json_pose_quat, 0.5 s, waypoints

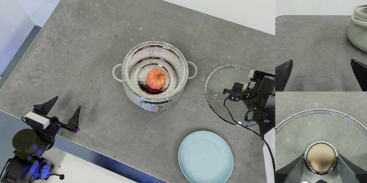R 495 -253 143, 61 6 -79, 9 -100 -1, 45. L 237 297 109, 97 -2 -25, -2 -100 2, 88. Camera 144 -5 802, 31 12 -94, 37 -93 0
{"right": {"position": [0.495, -0.253, 0.143], "rotation": [0.020, -0.945, -0.038, -0.325], "gripper": 0.045}, "left": {"position": [0.237, 0.297, 0.109], "rotation": [0.012, 0.789, -0.001, 0.614], "gripper": 0.088}}

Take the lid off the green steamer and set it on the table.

{"right": {"position": [0.501, -0.259, 0.059], "rotation": [0.012, -0.936, -0.038, -0.349], "gripper": 0.020}}
